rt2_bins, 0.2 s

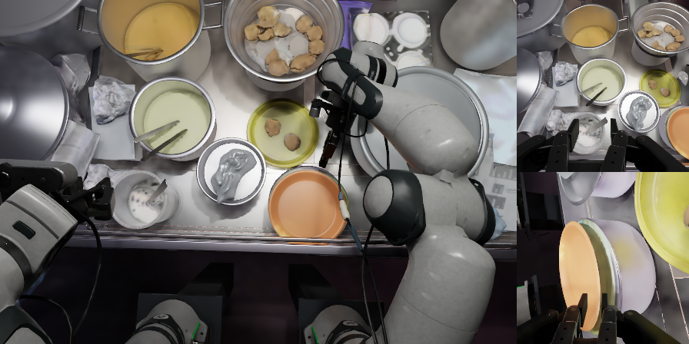R 469 -192 141, -82 25 -52, 48 -20 -85, 22. L 345 274 593, 48 2 -88, -2 -100 -3, 44. Camera 307 -11 1113, 13 2 -99, 3 -100 -1

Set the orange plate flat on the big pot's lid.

0 126 129 125 131 131 131 191 128 128 128 128 128 128 128
